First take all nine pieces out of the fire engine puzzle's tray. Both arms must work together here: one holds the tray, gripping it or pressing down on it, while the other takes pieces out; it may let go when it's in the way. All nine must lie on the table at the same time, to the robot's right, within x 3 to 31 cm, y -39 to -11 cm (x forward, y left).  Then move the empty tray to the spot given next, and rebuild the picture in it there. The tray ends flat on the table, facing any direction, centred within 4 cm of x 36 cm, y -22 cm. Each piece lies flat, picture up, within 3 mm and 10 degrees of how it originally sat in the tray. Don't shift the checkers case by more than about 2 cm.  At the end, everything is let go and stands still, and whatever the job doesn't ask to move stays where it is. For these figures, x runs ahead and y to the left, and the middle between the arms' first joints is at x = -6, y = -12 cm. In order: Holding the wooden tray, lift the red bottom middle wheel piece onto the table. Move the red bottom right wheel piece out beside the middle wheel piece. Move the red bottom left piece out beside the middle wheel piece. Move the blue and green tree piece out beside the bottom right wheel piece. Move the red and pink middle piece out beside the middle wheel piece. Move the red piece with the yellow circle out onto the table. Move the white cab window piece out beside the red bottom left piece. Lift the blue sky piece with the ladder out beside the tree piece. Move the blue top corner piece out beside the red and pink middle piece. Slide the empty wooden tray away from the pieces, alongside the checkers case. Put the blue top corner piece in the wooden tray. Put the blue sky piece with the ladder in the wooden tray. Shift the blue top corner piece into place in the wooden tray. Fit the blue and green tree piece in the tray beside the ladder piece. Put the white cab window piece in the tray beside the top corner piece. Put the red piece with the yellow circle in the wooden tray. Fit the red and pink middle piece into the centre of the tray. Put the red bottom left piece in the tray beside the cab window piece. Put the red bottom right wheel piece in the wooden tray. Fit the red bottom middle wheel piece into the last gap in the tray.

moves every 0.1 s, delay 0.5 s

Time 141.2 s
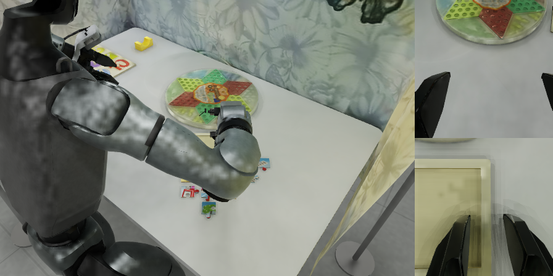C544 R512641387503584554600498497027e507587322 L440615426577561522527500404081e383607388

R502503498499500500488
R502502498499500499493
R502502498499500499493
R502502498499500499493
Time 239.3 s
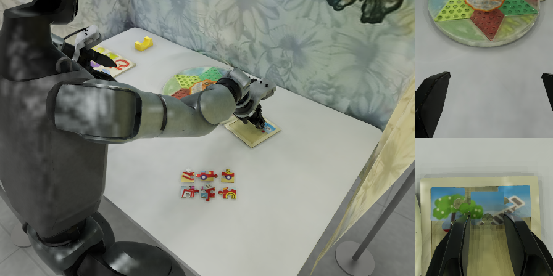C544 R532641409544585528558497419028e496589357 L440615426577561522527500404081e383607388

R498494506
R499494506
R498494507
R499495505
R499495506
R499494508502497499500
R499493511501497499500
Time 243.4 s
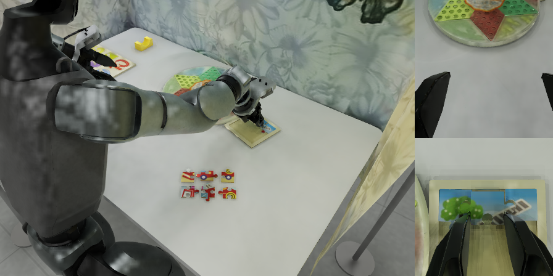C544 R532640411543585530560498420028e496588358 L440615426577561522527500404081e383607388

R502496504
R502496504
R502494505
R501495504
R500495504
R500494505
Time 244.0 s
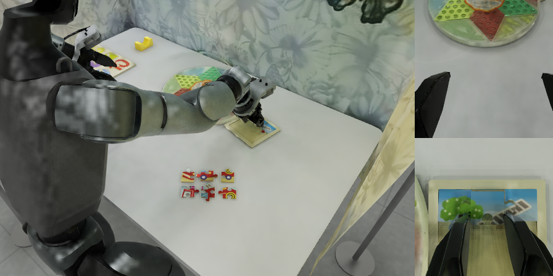C544 R532641410543585530560498420028e496588358 L440615426577561522527500404081e383607388

R500495505
R501496504
R501495504
R500495504
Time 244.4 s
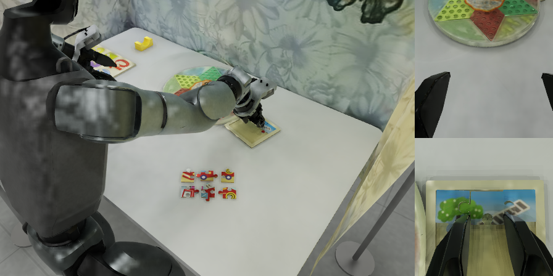C544 R532641411543585530560498420028e496588358 L440615426577561522527500404081e383607388

R500494505
R500495505
R500495504
R501495504
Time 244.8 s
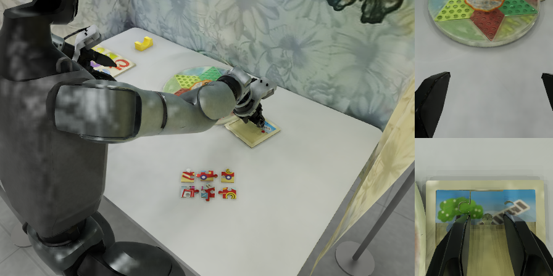C544 R532641410543585530560498420028e496588358 L440615426577561522527500404081e383607388

R500495505
R500495505
R501495504
R501495504
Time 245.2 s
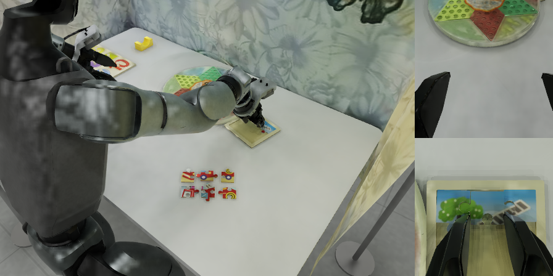C544 R532641410543585530560498420028e496588358 L440615426577561522527500404081e383607388

R501495504
R500495505
R501494505
R501495504
R500495505
R500494505
R500495504
R500495505
R500495505
R500495504
R500495504
R500495505
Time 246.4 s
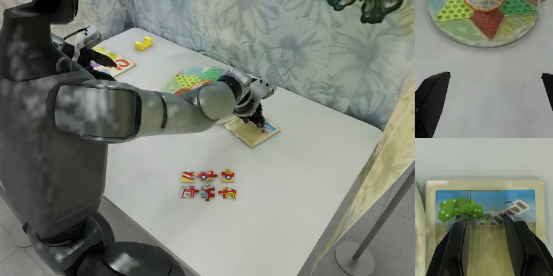C544 R532641411543585530560498420028e496588358 L440615426577561522527500404081e383607388

R501495504
R501495504
R501495505
R501495504
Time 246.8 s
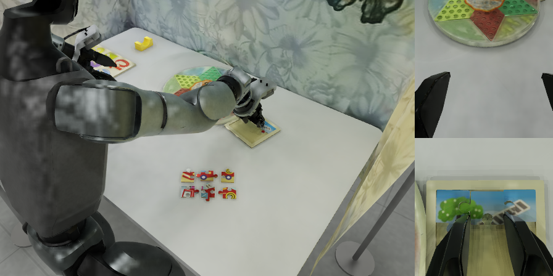C544 R532641411543585530560498420028e496588358 L440615426577561522527500404081e383607388

R501495504
R500494505
R500495504
R500495505
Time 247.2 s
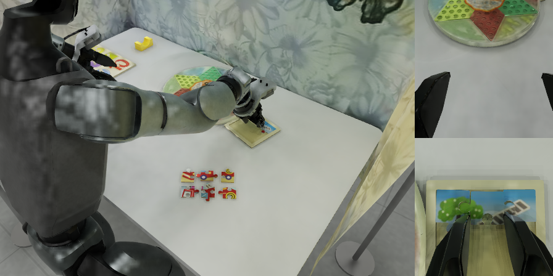C544 R532641410543585530560498420028e496588358 L440615426577561522527500404081e383607388

R500495505500499498514
R500495504500499498507
R500495505
R499495505
R499495505
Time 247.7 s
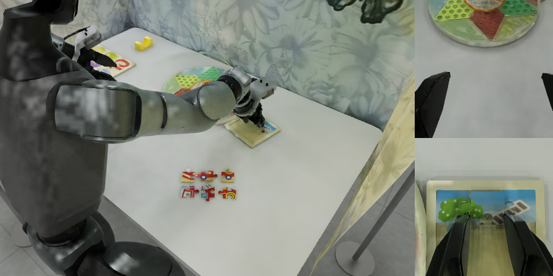C544 R532641411543585530560498420028e496588358 L440615426577561522527500404081e383607388

R499495506
R500496504
R500495505
R499495505
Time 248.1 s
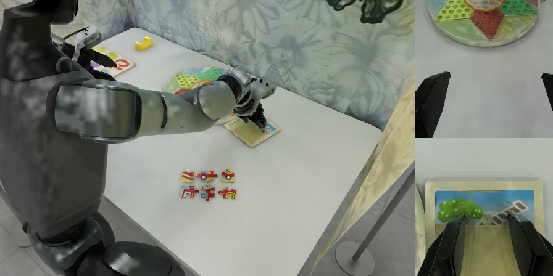C544 R532641410543585530560498420035e496588358 L440615426577561522527500404081e383607388

R500492505
R499488505
R498484503
R496480503
R491480498502498500508
R487480494502498500508
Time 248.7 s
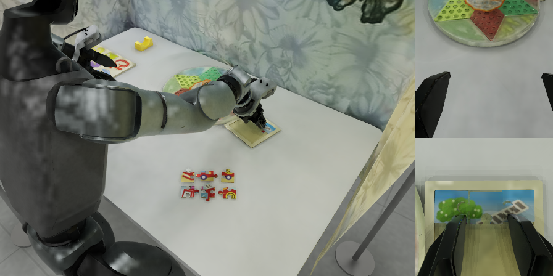C544 R532640410544585530560497420035e496588358 L440615426577561522527500404081e383607388

R480484487503492500505
R474488482503486500500
R476490484503485499500
R474490486504483499500
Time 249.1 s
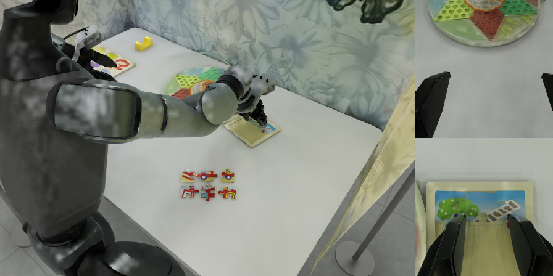C544 R532637408545585528560495420038e497591354 L440615426577561522527500404081e383607388

R473493481504482500500
R475494482503484500500
R473493483503483501500
R471495480503483501500
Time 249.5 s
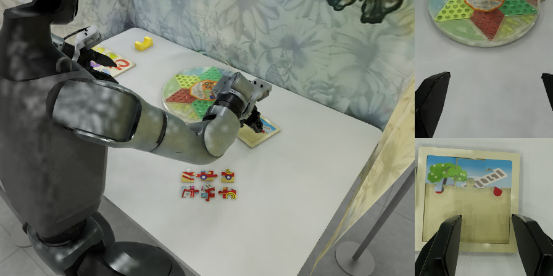C544 R526636399541585532567495426043e498597343 L440615426577561522527500404081e383607388

R474496480503484501500
R473496481503484501500
R472497478503483501500
R475498479502485501500
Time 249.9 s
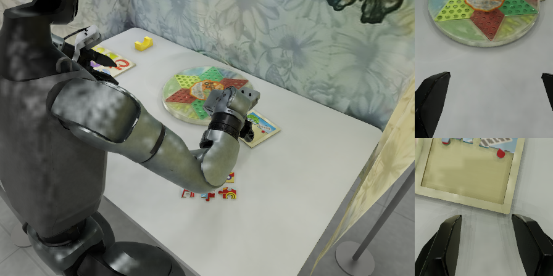C544 R518635390535585540579496439043e498601331 L440615426577561522527500404081e383607388

R477497479502485499500
R476497477502484500500e497484465
R478498478502486499500e497482467
R477498479503485500500
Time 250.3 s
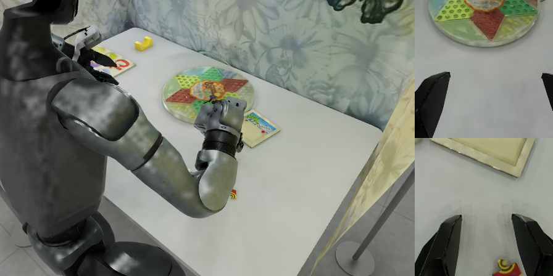C544 R509636380526585546589497455043e497600319 L440615426577561522527500404081e383607388

R472500477503484501500
R477499479503485500500
R480496484504486499500
R483497486503488499500
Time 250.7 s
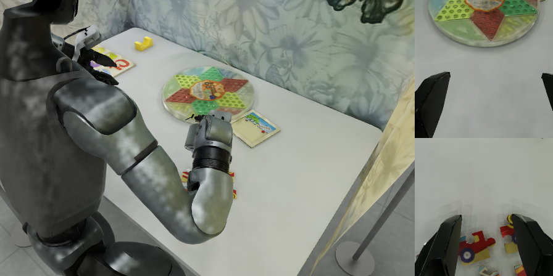C544 R502636370518585549596496471043e496596307 L440615426577561522527500404081e383607388

R484498486502490499500
R487498489502491500500
R489498491502493500500
R493498495502495500500
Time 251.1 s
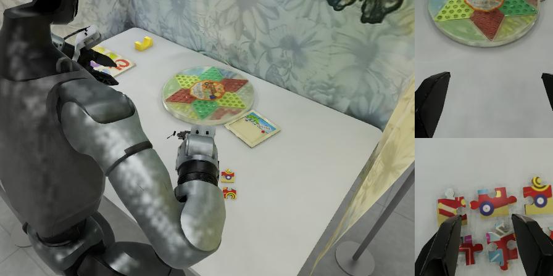C544 R494637360508585552599498488043e493588296 L440615426577561522527500404081e383607388

R494501497e501491498
R495504496e501494499
R493508494
R493508493
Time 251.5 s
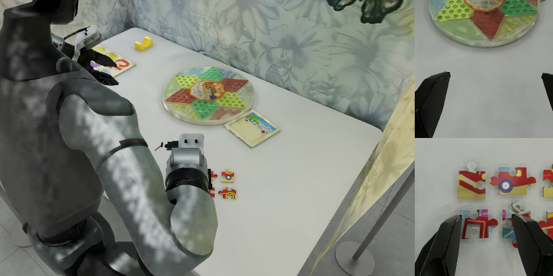C544 R490637355503584553600498498043e491582291 L440615426577561522527500404081e383607388

R493508493
R493507493
R494505496
R495504497
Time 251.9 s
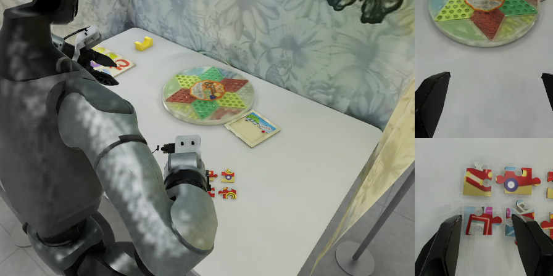C544 R489637354502583555600497501043e491579290 L440615426577561522527500404081e383607388

R495503497
R495502497
R495502497
R495502498
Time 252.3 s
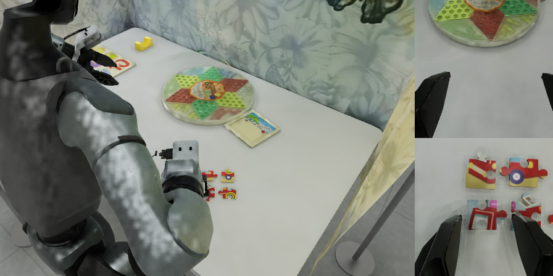C544 R488639353503583555600496501043e490580290 L440615426577561522527500404081e383607388

R496501498
R495502497
R495502497
R496501498
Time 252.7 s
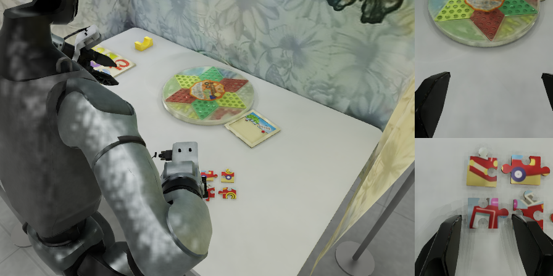C544 R488640353503583555600496501043e490580290 L440615426577561522527500404081e383607388

R496501498
R496502497
R496502497
R496501497
R496501498
R496501498
R496501498
R495501497
R496501497
R496501498
R496501498
R496501498
R496501497
R496501498
R496501498
R495506497
R493510496499501502500
R494510495
R494507495
R495505496
R495503497
R495503496499501502481
R495503496499501502481
R495503496499501502490
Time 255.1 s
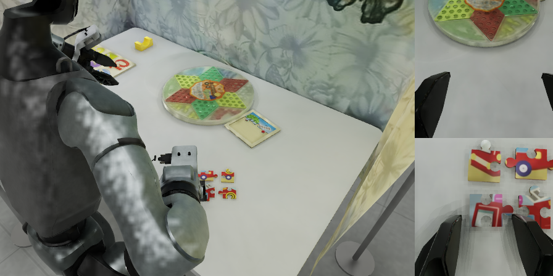C544 R488642352503583555600496500043e489581289 L440615426577561522527500404081e383607388

R495503496
R495503496
R495503496
R495503496498500501506
